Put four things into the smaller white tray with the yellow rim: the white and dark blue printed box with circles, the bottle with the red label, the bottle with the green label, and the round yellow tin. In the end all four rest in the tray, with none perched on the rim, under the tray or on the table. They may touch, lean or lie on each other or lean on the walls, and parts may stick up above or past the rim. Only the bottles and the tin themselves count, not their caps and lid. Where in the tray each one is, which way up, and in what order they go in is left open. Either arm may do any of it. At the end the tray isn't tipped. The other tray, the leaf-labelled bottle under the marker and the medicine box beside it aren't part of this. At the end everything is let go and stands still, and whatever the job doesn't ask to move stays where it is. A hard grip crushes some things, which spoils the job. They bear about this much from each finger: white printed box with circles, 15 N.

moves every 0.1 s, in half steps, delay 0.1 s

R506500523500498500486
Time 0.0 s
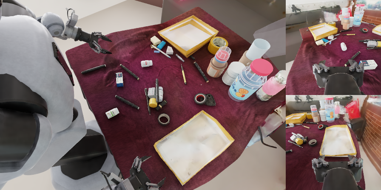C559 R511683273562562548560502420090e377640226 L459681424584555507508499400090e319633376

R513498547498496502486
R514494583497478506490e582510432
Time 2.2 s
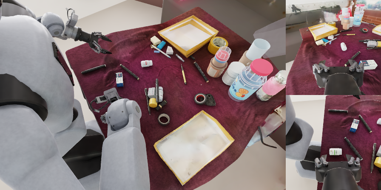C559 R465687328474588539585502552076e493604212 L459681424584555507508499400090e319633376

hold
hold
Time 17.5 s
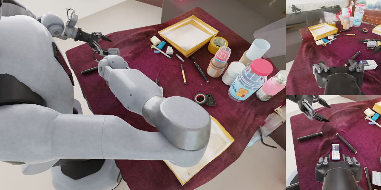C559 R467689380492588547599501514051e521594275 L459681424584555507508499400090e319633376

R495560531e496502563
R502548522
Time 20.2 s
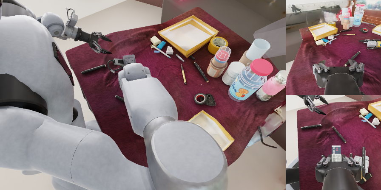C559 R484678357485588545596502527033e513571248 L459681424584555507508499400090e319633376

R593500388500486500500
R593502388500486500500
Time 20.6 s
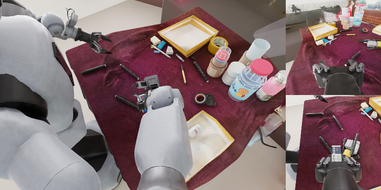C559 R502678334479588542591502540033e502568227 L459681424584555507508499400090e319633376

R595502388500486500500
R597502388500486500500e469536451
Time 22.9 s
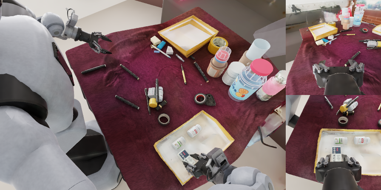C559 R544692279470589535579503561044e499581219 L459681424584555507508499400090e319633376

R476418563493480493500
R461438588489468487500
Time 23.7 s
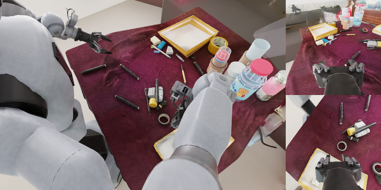C559 R529677316483599504540503591044e509567240 L459681424584555507508499400090e319633376

R438498609494454477500e530486604
R444504606496458476500e524498602
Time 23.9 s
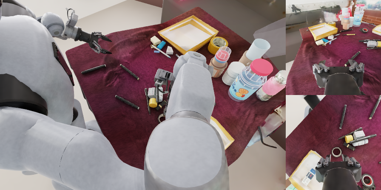C559 R524676328493600498524503597044e512564252 L459681424584555507508499400090e319633376

R449516590497472486500
R455522577499484494500
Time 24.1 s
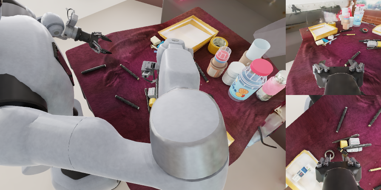C559 R519677339501600496511503599044e514564261 L459681424584555507508499400090e319633376

R474528547500494498500
R487530527
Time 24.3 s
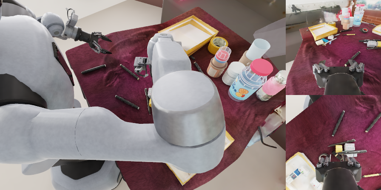C559 R515679345503600496507503600044e516565269 L459681424584555507508499400090e319633376

R497520510
R500508502
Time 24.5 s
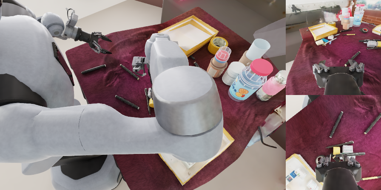C559 R514682348503600497506503600044e516566272 L459681424584555507508499400090e319633376

R502504500
hold
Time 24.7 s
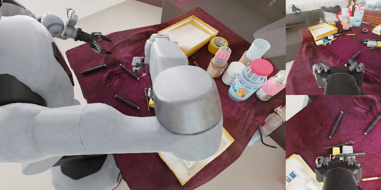C559 R514682348503600497506503600044e517567272 L459681424584555507508499400090e319633376

hold
hold
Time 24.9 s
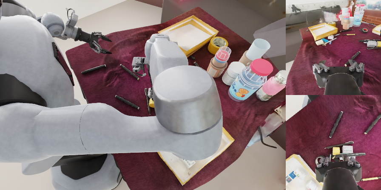C559 R514682348503600496506503600044e517567273 L459681424584555507508499400090e319633376

hold
R498520500500502498500
R496540500500506498500
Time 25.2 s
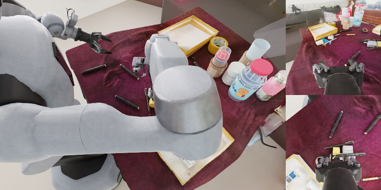C559 R514683348504600497507503600044e517568273 L459681424584555507508499400090e319633376

R492558497
R494564499500504500500
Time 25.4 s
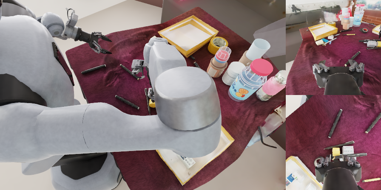C559 R513688348504600497509503600044e517570274 L459681424584555507508499400090e319633376

R496552496e511544505
R496536496e508538499
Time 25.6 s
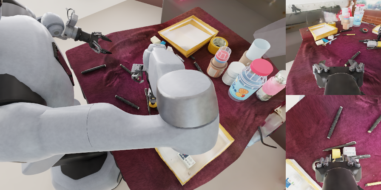C559 R513695348504600496510503599044e519575276 L459681424584555507508499400090e319633376

R498516502500500502493
R500504502500500502493
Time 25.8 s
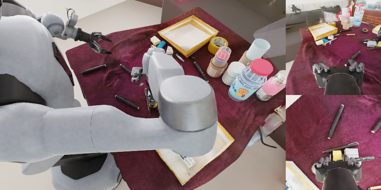C559 R513697348504600496510503599043e519577276 L459681424584555507508499400090e319633376

R502500502500500500486
R498500502500500500486
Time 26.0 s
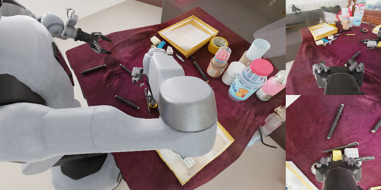C559 R513698348504600496510503599037e519577276 L459681424584555507508499400090e319633376

R498498502500500500486
R498498502500500500486
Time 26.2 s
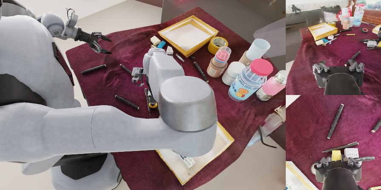C559 R513698348504600496510503599033e519577276 L459681424584555507508499400090e319633376

R498498502500500500493
R485484495500500500493
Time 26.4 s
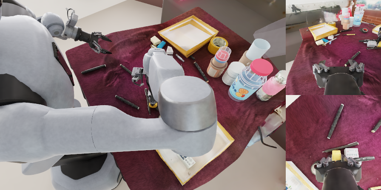C559 R513698348504600496510504599033e519577276 L459681424584555507508499400090e319633376

R473470491500500500493
R459444476
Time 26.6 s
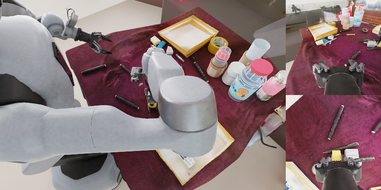C559 R511696347504600496511504599033e519576275 L459681424584555507508499400090e319633376

R452424465
R484420435
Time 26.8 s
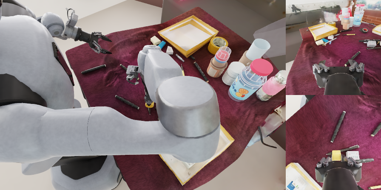C559 R507690344504600496511504599033e518573271 L459681424584555507508499400090e319633376

R519426412e472470376
R565452401502502500490e469492370
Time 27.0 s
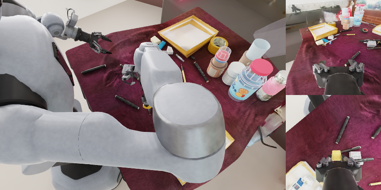C559 R507682337504600496510504599033e516568262 L459681424584555507508499400090e319633376

R586474411
R604488409500506500490
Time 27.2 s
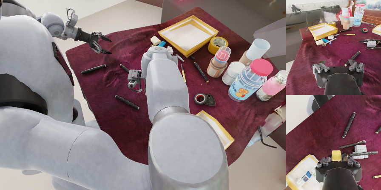C559 R513678327503600497509503600033e513568249 L459681424584555507508499400090e319633376

R610494413500506500490
R612498415
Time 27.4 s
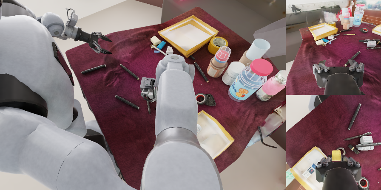C559 R524677318503600497510503599033e509568241 L459681424584555507508499400090e319633376

R612498415500506498490
R612508413500506498490
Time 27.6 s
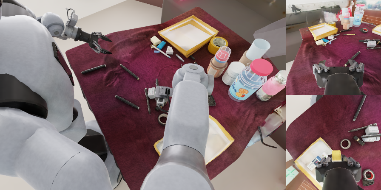C559 R535677310503600497511503599033e507569235 L459681424584555507508499400090e319633376

R610518413
R593542426
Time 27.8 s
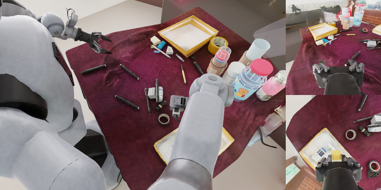C559 R546678301503600497511503599033e506571232 L459681424584555507508499400090e319633376

R576560438500506500490e510542497
R542570460e512546503
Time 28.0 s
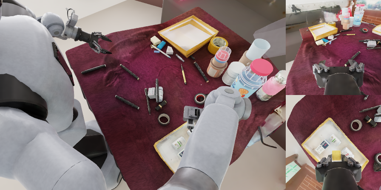C559 R555682294504600497512503599033e506574230 L459681424584555507508499400090e319633376

R522568480
R506552495
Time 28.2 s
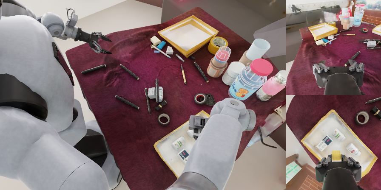C559 R559691291503600497514502599033e507579231 L459681424584555507508499400090e319633376

R502536498
R500520498498500500514
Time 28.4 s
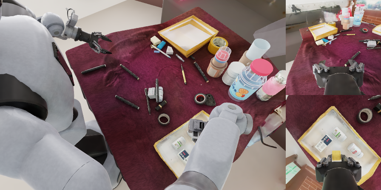C559 R560694291503600497514502599033e508580232 L459681424584555507508499400090e319633376

R500510498498500500514
R502502500500500500510
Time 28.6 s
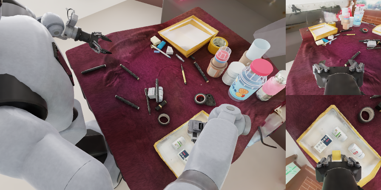C559 R560696291503600497514503599038e509581232 L459681424584555507508499400090e319633376

hold
hold
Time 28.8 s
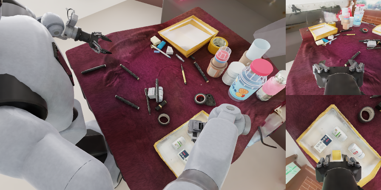C559 R560696291503600497514503599045e509581233 L459681424584555507508499400090e319633376

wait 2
R500480498
R500458498
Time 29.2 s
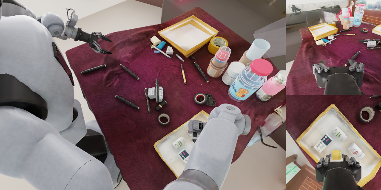C559 R560696290503600496514503599045e508581232 L459681424584555507508499400090e319633376

R502424502500500500540
R501402506502500500540
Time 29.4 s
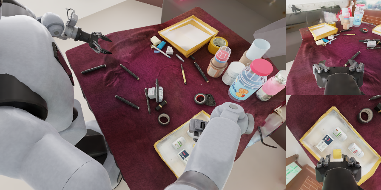C559 R559691289502600496514504599050e507579231 L459681424584555507508499400090e319633376

R505396508502500498534
R502404504502498498515
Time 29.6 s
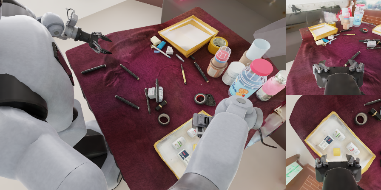C559 R560678290502600496515504599085e505574229 L459681424584555507508499400090e319633376

R503424506502498498505e485478487
R502440504
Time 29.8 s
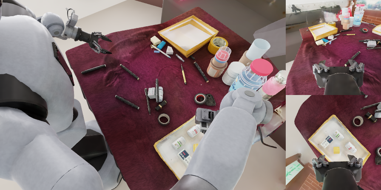C559 R560672290503600496514503599089e504572228 L459681424584555507508499400090e319633376

R498470504
R500488504
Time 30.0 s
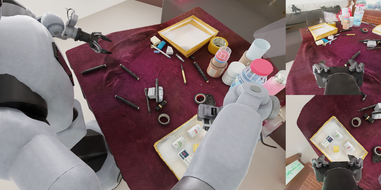C559 R560666290503600497514503599089e503571227 L459681424584555507508499400090e319633376

hold
hold
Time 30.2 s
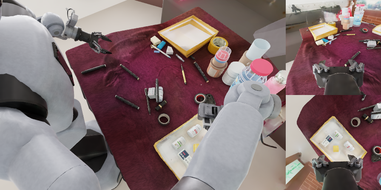C559 R560666290503600497514503599089e503571227 L459681424584555507508499400090e319633376

hold
hold
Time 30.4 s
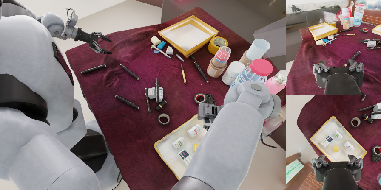C559 R560666290503600497514503599089e503571227 L459681424584555507508499400090e319633376

hold
hold
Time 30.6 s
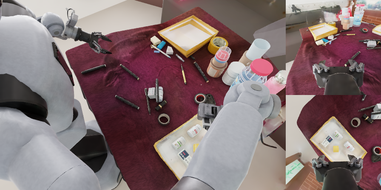C559 R560666290503600497514503599089e503571227 L459681424584555507508499400090e319633376

hold
hold
